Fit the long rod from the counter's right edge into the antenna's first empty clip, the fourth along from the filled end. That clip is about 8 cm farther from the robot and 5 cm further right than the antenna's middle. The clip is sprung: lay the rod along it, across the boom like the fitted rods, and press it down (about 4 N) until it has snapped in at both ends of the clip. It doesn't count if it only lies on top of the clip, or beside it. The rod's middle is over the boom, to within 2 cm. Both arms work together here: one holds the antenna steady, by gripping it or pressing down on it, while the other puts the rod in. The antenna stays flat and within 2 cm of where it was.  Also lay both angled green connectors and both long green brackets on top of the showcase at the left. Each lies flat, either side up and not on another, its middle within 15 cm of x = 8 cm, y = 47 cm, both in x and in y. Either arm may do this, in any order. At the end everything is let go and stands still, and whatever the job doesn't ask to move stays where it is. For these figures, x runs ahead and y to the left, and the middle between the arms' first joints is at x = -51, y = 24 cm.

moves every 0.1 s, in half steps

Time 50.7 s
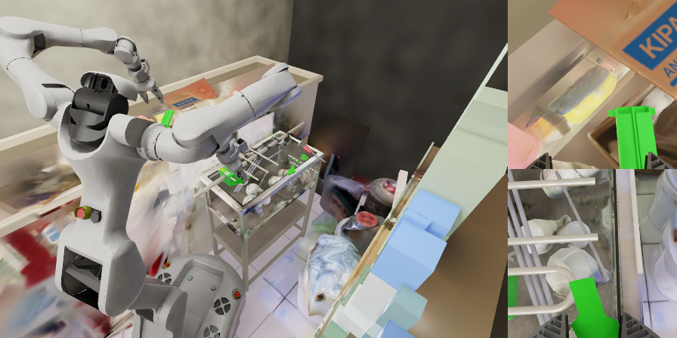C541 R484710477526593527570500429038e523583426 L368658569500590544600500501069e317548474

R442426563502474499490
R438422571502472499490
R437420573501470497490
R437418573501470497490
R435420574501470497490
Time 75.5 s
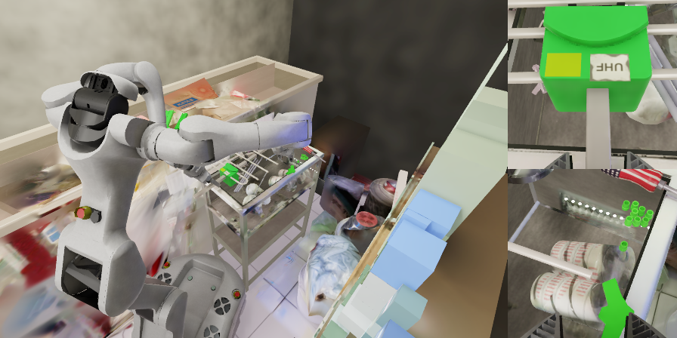C541 R545724527524586546591497459047e529615412 L450737494537585538572499431038e401589489

R533556502500518506500 L496488495
R530558505502516506500 L492476492
R523558510502508504500 L486446486
R521558513501504502500 L479426481
R516552517 L476416479
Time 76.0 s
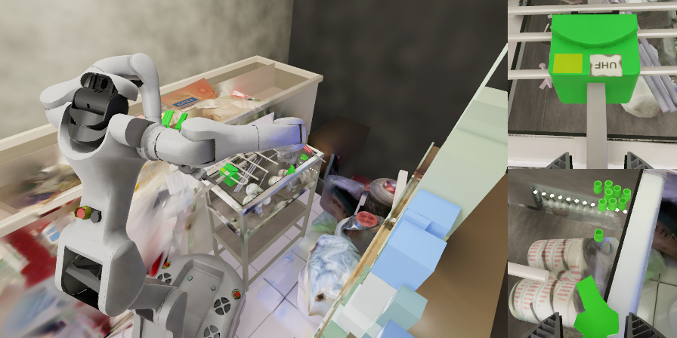C541 R553737528525586544587500450047e525623417 L446727490537585537572499431038e400581489

R511546517 L477414481
R507534517e475536523 L484434487
R503526514e477530518 L489454494
R498526496 L496476500
R496514495 L502490504e504486490
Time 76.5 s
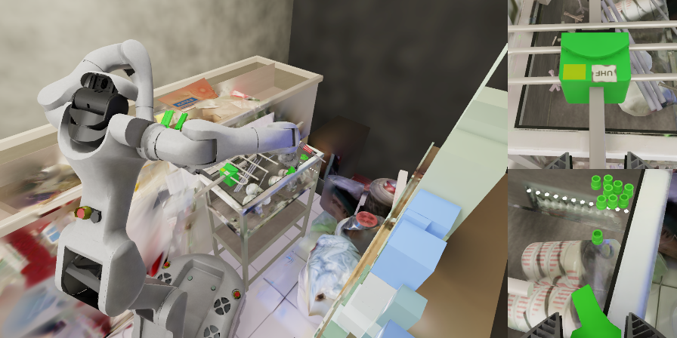C541 R555743532525586545586501450047e520629421 L442715486537585538572499431038e396571488

R497504497 L502496504e507492491
R497504497 L504496500
R497504497 L503498501
R497504497 L503498501
R498502496
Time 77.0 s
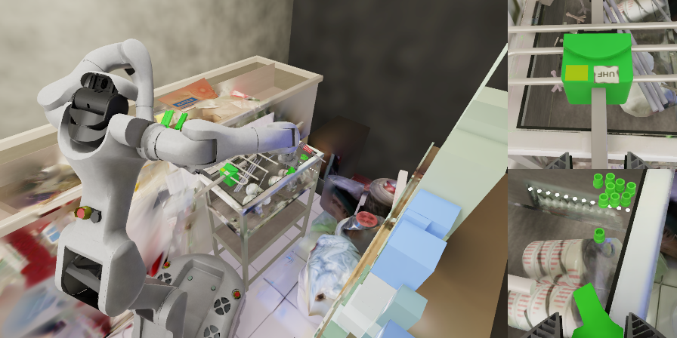C541 R554743532525586545587500450047e520629421 L442715487537585538572500431038e397570487

hold
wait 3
R500504500
R499508503
R498508501
R498508501
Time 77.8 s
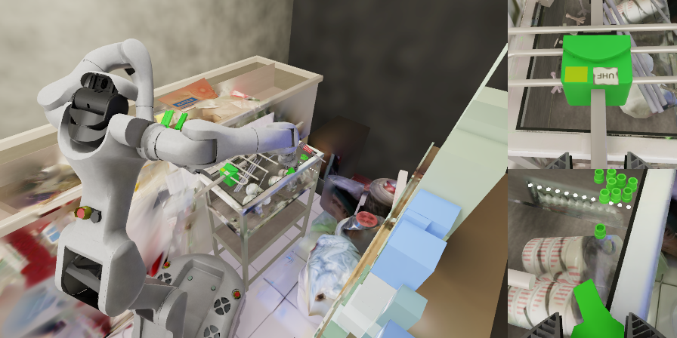C541 R554744531525586544587500451047e520629422 L443715487537585538572499431038e397570487

R501506502
R501504502
R501504502
R501504502
R500500500
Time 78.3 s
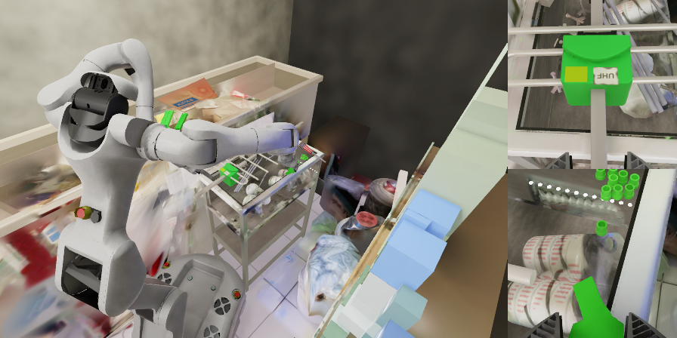C541 R553745531524586544587501451047e520630422 L443715487537585538572499431038e397570487

R500500500
R504502500
R505500502
R504498500
R503498501
hold
R503498501500500500460
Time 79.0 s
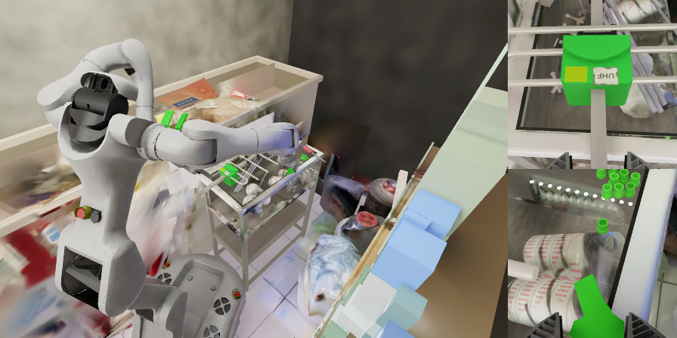C541 R553745531525586544587500451043e520629421 L443715487537585538572499431038e397570487

R503498501500500500460
R501498502500500500461
R498498501500500500461
R498498501500500500461
hold
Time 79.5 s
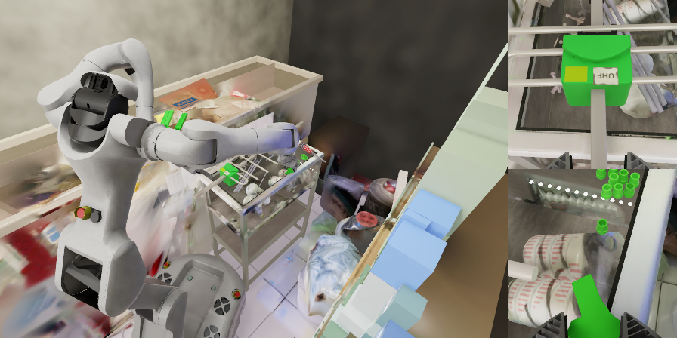C541 R553745531525586544587500451039e520629421 L443715487537585538572499431038e397570487

hold
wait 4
R502486495
R504470490
R507432480
R508402473
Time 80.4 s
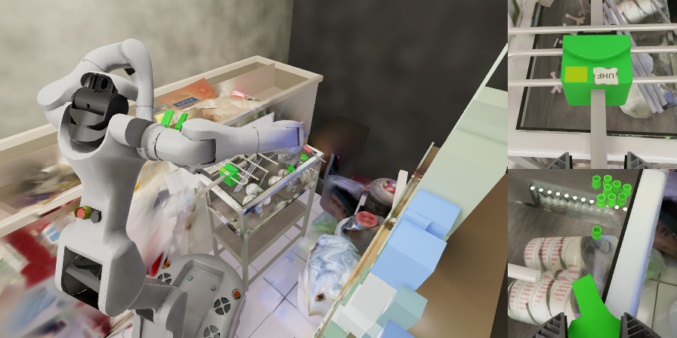C541 R554736528525586544587500451039e524624417 L443715487537585538572499431038e397570487

R508384477
R507380484
R490400497501498502490e516474472
R475420508500494500490e507486486
R446448511497490499490
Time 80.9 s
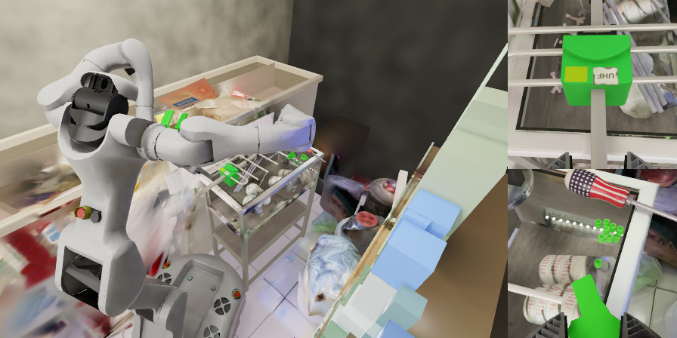C541 R551712527524586544588500453039e529615411 L443715487537585538572499431038e397570487

R423446527498486501490
R404430550503482501490
R397426553500480500490
R391424556500480500490
R392422557502480499490e481486553
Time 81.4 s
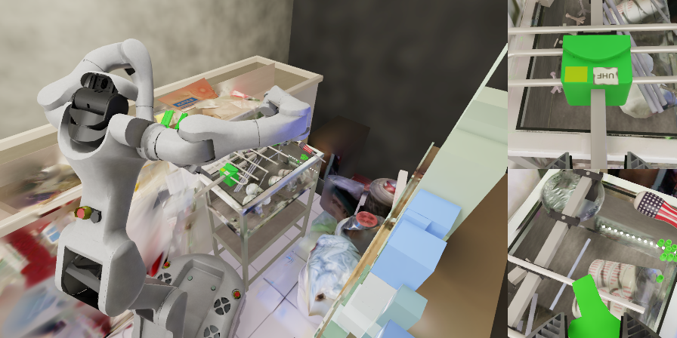C541 R528695538517586548594500466039e527609419 L443715487537585538572499431038e397570487

R391424556500480500490e477488555
R389438546498480501490
R389440546497480499490
R387432551500480500490
R382438551502480499490
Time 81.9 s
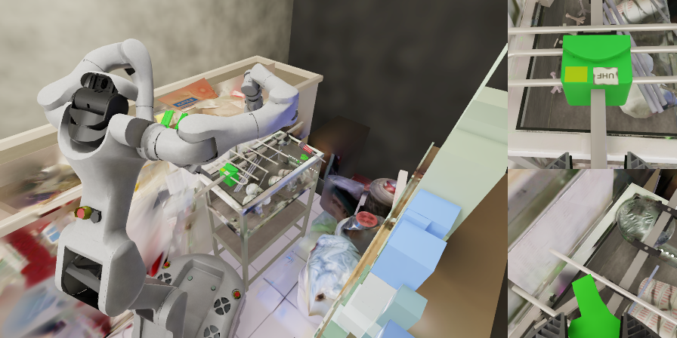C541 R501679550509587549598500481039e520604433 L443715487537585538572499431038e397570487

R379444548502480499490
R373454544500480500490
R370460541500482500490
R364472537500482500490
R360480534500482500490
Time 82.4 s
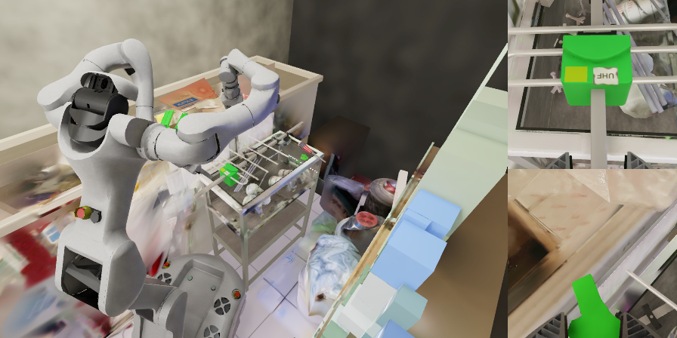C541 R471669560501586550600500496039e506599447 L443715487537585538572499431038e397570487

R359490530500482500490
R357496526500484500490
R372504520500486500490
R388508516500488500490
R420528511500492500490e452500520
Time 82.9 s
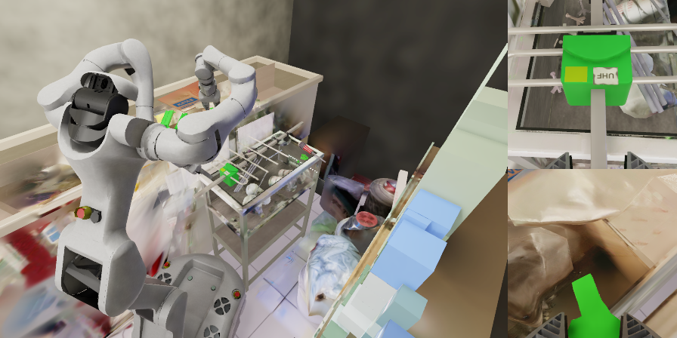C541 R442670565496587550600500508039e490598457 L443715487537585538572499431038e397570487

R442548506498494501490e469510513
R471544508
R484542504
R496530500
R496514500
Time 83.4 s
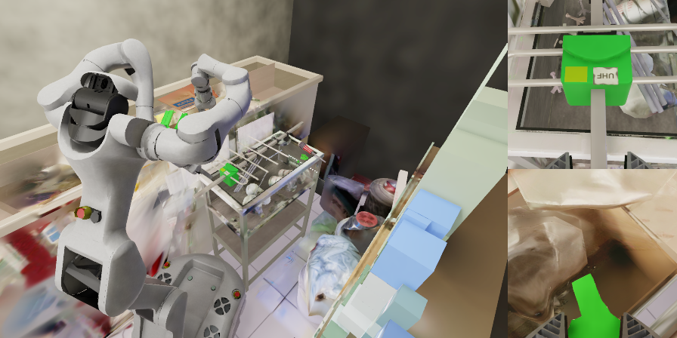C541 R437678566496587549600500510039e486601458 L443715487537585538572499431038e397570487

R496506502
R496506502
R498506501
R498504501
hold
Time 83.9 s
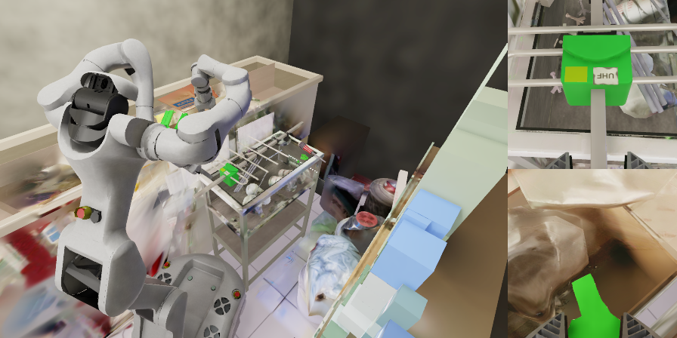C541 R437679566495587549600500510039e486601458 L443715487537585538572499431038e397570487

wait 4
R500500500500500500514
R500500500500500500514
R500500500500500500514
R500500500500500500505
hold
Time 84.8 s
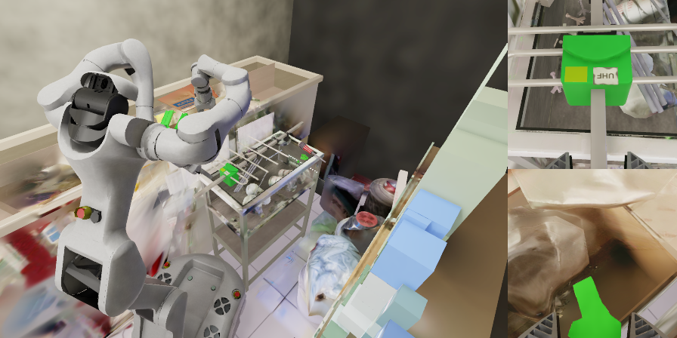C541 R437679566495587549600500510051e486601458 L443715487537585538572499431038e397570487

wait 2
R499488498
R498476496
R501448491
R502426484
R513420469
R521426457e554440473
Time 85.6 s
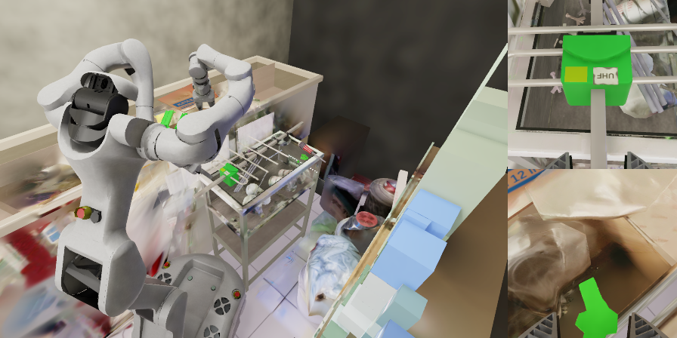C541 R437667561495587549600501510051e490594456 L443715487537585538572499431038e397570487

R531438444e566438462
R537442444
R531458455
R522472469e535456468
R510482487e518464480
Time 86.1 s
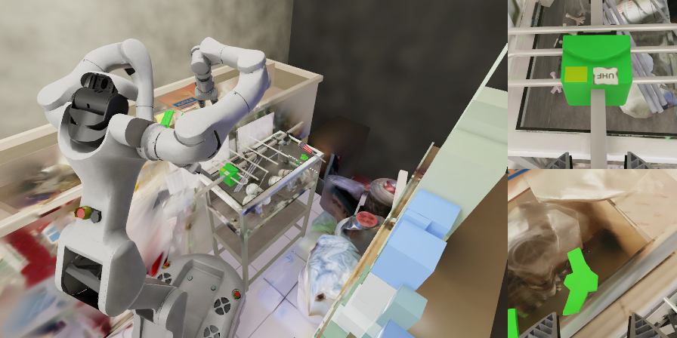C541 R443658550495587549600500510051e501584449 L443715487537585538572499431038e397570487

R504482498
R500490500
R499494498
R497494499
R497496499
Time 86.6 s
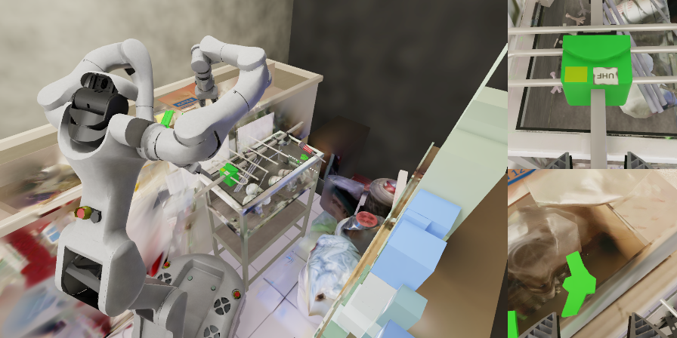C541 R443657550495587549600500510051e502582449 L443715487537585538572499431038e397570487

hold
hold
hold
hold
hold
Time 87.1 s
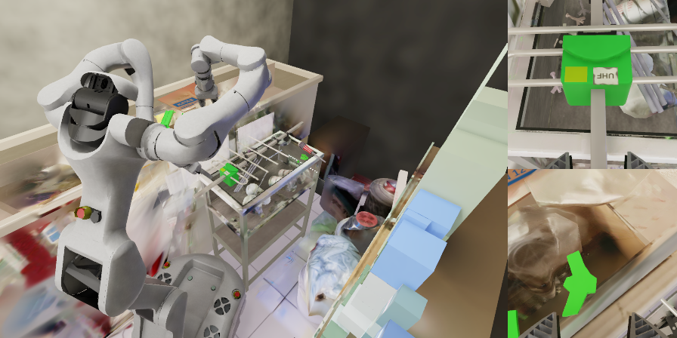C541 R443657550495587549600500510051e502582448 L443715487537585538572499431038e397570487

hold
hold
hold
hold
hold
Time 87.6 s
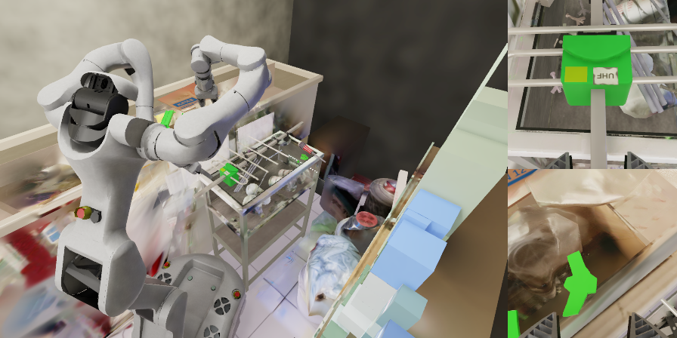C541 R443657550495587549600500510051e502582449 L443715487537585538572499431038e397570487

hold
hold
hold
hold
hold
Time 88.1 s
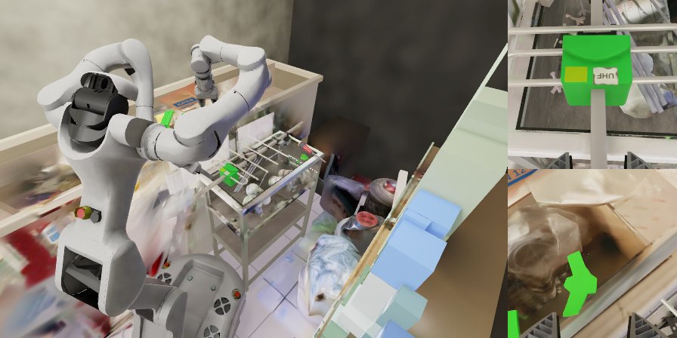C541 R443657550495587549600500510051e502582449 L443715487537585538572499431038e397570487

done
